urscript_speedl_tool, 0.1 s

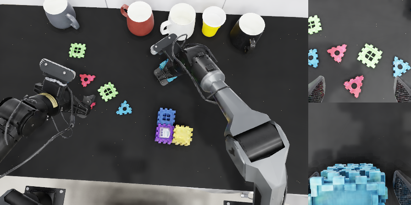R 51 780 347, -22 93 29, 80 0 60, 83. L -204 649 219, 23 83 51, 90 1 -43, 81. Camera 798, 0 96 28, 100 0 0

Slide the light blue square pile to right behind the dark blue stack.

speedl(in_tool([0.000, 0.004, 0.001, 0.00, 0.00, 0.00]), a=5) # right
rq_move(46) # right
speedl(in_tool([0.000, 0.000, 0.000, 0.00, 0.00, 0.00]), a=5) # left
rq_move(47) # left
